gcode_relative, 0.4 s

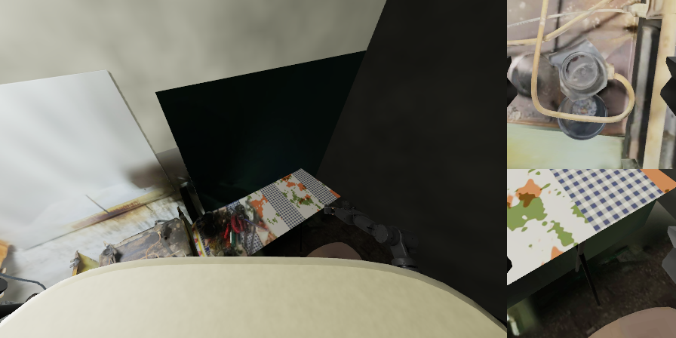R 588 -421 117, 72 0 -70, -1 -100 -1, 78. L 191 628 39, 18 -25 -95, -81 -59 0, 77. Base. Camera 115 -1 905, 68 0 -73, 0 -100 0

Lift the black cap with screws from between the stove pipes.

M100 (base) 7.5 2.2 -0.5
